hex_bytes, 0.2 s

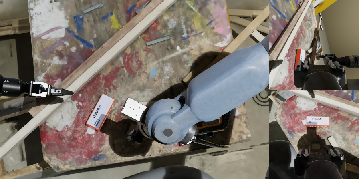R 0 1146 187, -23 97 11, 43 0 90, 48. L -181 1067 268, 91 41 0, 40 -90 -18, 48. Camera 1211, 0 97 25, 100 0 0

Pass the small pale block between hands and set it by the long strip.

7FF82E6FA80080080089180080080080080080086D
